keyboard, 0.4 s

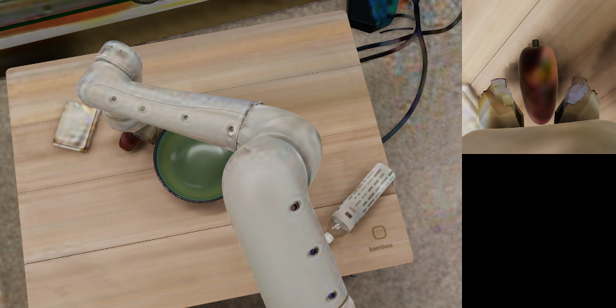R -206 1224 405, -1 100 0, 82 0 -57, 78. Camera 1250, 0 96 27, 100 0 0

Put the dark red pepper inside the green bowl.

> f1 x75
